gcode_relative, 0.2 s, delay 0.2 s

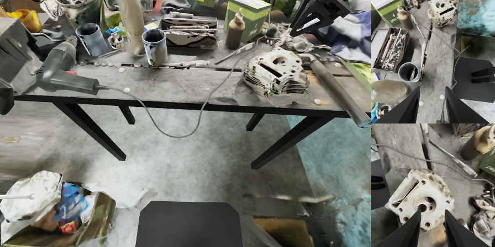R 632 -245 155, 12 37 -92, 95 -31 0, 32. L 608 179 264, 6 -66 -75, -99 -12 2, 36. Base. Camera 214 22 394, 50 1 -87, 2 -100 0

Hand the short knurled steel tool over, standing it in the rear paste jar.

T1 G91 G1 X12.2 Y49.1 Z-16.5 A0.6 B-0.5 C5.4 S32.9
T2 G91 G1 X-9.2 Y3.2 Z15.4 A-4.7 B0.4 C1.7 S38.4
